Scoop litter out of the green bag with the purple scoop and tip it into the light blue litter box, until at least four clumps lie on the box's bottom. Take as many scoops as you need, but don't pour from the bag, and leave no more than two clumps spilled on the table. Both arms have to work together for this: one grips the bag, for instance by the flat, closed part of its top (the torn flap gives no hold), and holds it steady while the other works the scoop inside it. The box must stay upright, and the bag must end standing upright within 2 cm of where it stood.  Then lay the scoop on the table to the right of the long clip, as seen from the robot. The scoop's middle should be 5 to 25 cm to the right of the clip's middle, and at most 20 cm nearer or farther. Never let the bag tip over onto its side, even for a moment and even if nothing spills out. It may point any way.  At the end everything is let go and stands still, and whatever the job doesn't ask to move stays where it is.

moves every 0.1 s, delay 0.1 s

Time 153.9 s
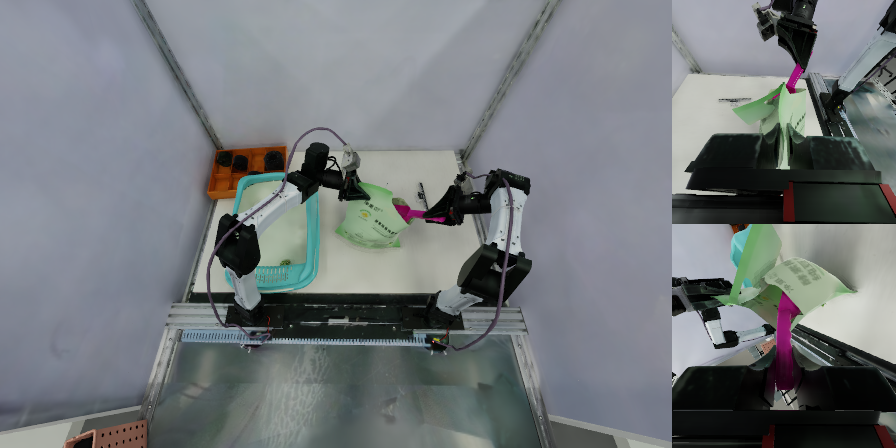C561 R565676350423557529554582481021 L521675370596521484486486402011

R498455466498524497490 L493506502501500498490
R496458462498526500490 L491506505
R494462461498528502490 L493505504
R492469462498530505490 L496504502
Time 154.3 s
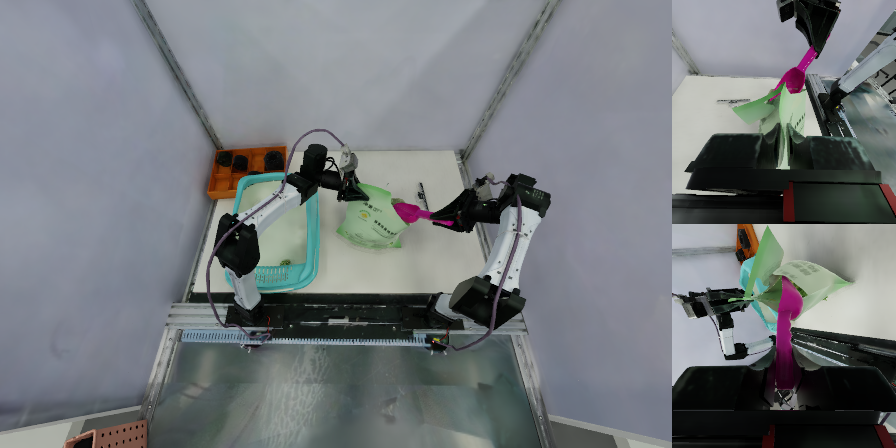C561 R566666342435561546552580469020 L520676370597519482485486402011

R490477462497530508490 L496504502
R485483463498530509490 L496504502
R484485465500529509490 L496504502
R479486466503528508490 L496504502
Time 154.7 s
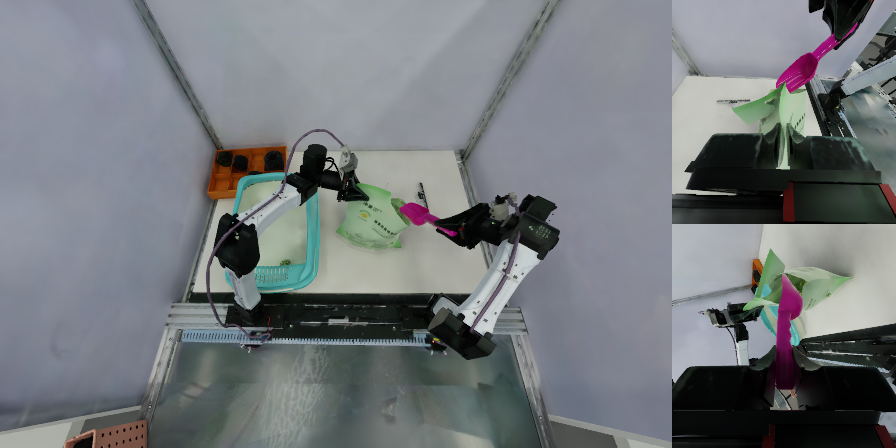C561 R564660333451558565538581456020 L520676370597519482485486402011

R478486468506528508490 L496504502
R477487473507525507490 L496504502
R477488477508523507490 L496504502
R478491482506514508490 L496504502
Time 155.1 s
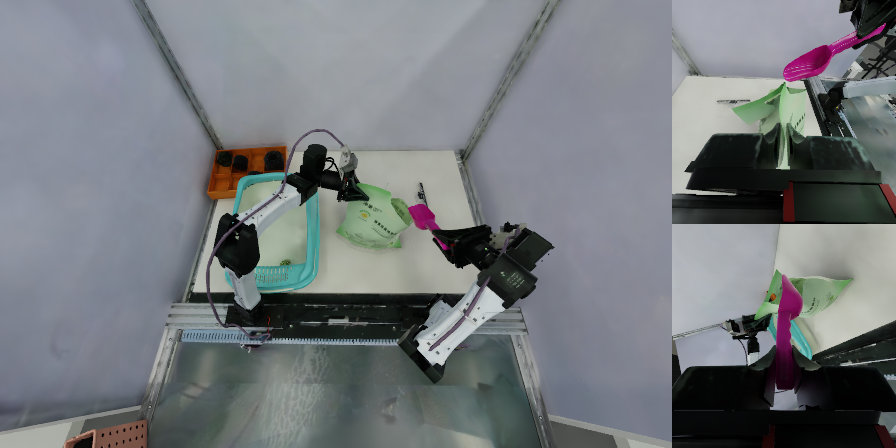C561 R560657324474552581524585454020 L520676370597519482485486402011

R482493487505510508490 L496504502
R489495492503506506490 L496504502
R494495496502504504490 L496504502
R497496498502503502490 L496504502
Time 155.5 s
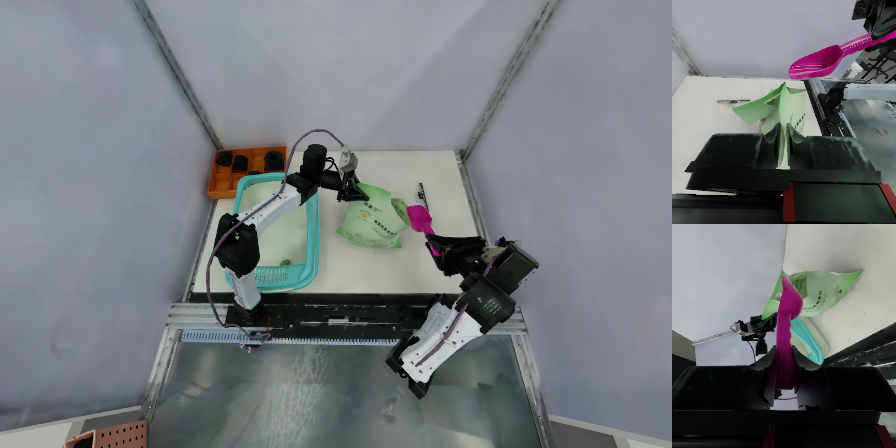C561 R555655321479547586514588455020 L520676370597519482485486402011

R496497497 L496504502
R495497496 L496504502
R495498495 L496504502
R494498495 L496504502
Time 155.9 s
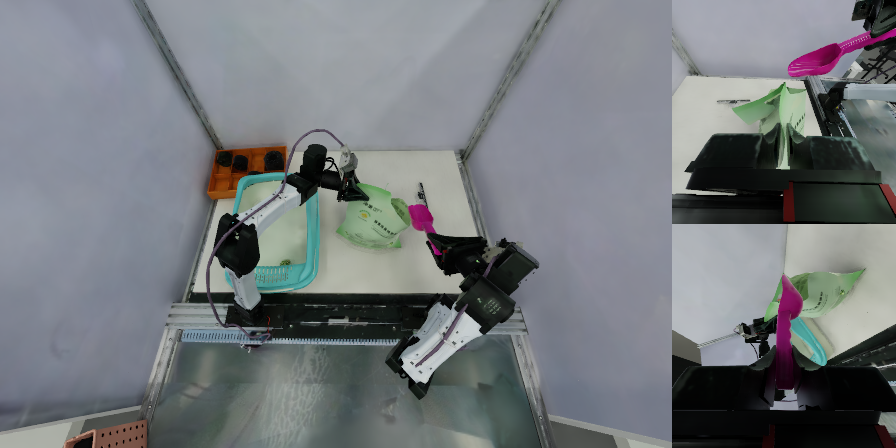C561 R556655322481546586511589455020 L520676370597519482485486402011

R495498496 L496504502
R498499499 L496504502
L496504503
R498499499 L496504502
